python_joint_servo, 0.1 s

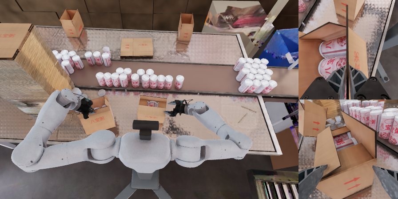R joints -58 -14 30 -105 61 8 37, 378 -137 154, 29 82 -49, 89 -42 -17, 82. L joints 36 22 -29 -114 -41 19 -70, 266 359 245, 14 -39 -91, -93 -37 2, 3. Camera -180 -14 1222, 50 1 -86, 4 -100 2
right.servo_j([-1.016, -0.244, 0.522, -1.833, 1.062, 0.131, 0.642])
right.gripper.move(0.082)
left.servo_j([0.636, 0.387, -0.507, -1.998, -0.712, 0.328, -1.216])
left.gripper.move(0.003)

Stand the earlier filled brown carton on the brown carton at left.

left.servo_j([0.633, 0.388, -0.510, -1.996, -0.715, 0.325, -1.217])
left.gripper.move(0.000)
